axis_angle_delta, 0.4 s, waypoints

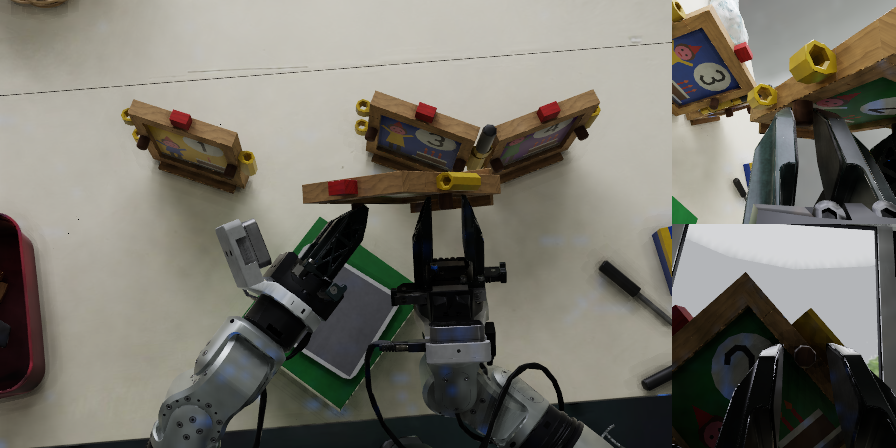R 291 -86 259, 71 5 70, -2 -100 9, 24. L 308 -15 194, 77 -64 -1, -21 -27 94, 12. Camera 85 14 946, 28 -2 -96, -6 -100 0

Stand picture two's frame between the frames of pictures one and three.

right position: -1.9 -1.5 -2.4; rotation: -0.23 0.89 0.40 6.9; gripper: 2.5
left position: 0.0 0.0 0.1; rotation: -0.59 -0.78 -0.21 0.4; gripper: 0.0
